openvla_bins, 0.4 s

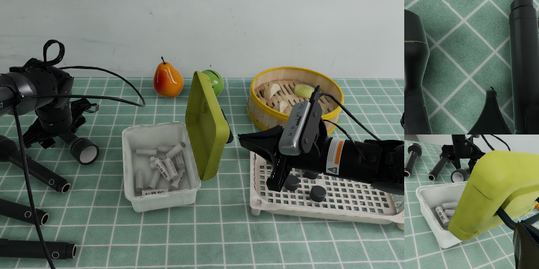R 74 11 568, -85 -15 50, 41 -78 47, 0. L -303 1 728, -27 38 89, 68 -58 45, 45. Camera 522, 2 -74 -67

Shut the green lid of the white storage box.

125 127 125 116 126 131 0 131 117 109 128 128 128 121
